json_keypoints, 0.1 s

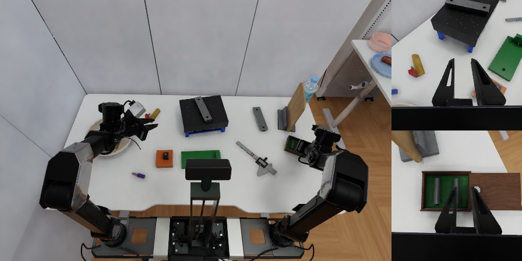R 323 -469 57, 65 -30 -70, -42 -91 0, 23. L 358 181 168, 56 -68 -47, -78 -63 -1, 27. Camera -133 22 853, 56 -1 -83, 0 -100 1
{"right": {"points": [245.6, -432.8, 140.9, 332.1, -449.2, 56.6, 314.1, -488.1, 56.6]}, "left": {"points": [290.7, 262.8, 224.0, 339.6, 165.8, 167.8, 376.2, 195.5, 168.1]}}

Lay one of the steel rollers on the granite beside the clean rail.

{"right": {"points": [247.6, -422.9, 140.8, 334.5, -439.6, 57.2, 317.2, -477.5, 57.2]}, "left": {"points": [290.8, 262.8, 224.1, 339.9, 165.9, 167.9, 376.3, 195.5, 168.3]}}
